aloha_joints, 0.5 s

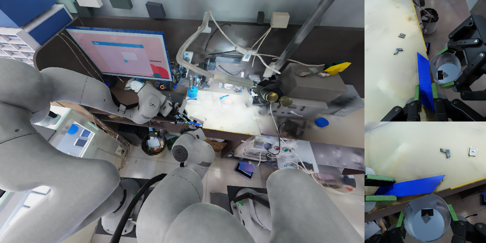R joints -66 -54 130 -150 13 188 83, 380 -30 -11, 61 -19 -77, -29 -96 0, 69. L joints -132 -61 122 -135 5 161 102, 432 11 25, -17 -73 -67, -97 23 0, 22. Camera 64 3 724, 46 6 -88, 7 -100 -3
[-2.306, -1.059, 2.125, -2.357, 0.081, 2.814, 1.778, 0.25, -1.153, -0.947, 2.270, -2.615, 0.228, 3.278, 1.450, 0.79]

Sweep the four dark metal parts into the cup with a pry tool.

[-2.413, -1.067, 2.115, -2.221, 0.060, 2.762, 1.721, 0.00, -1.172, -0.928, 2.277, -2.650, 0.228, 3.305, 1.447, 0.34]
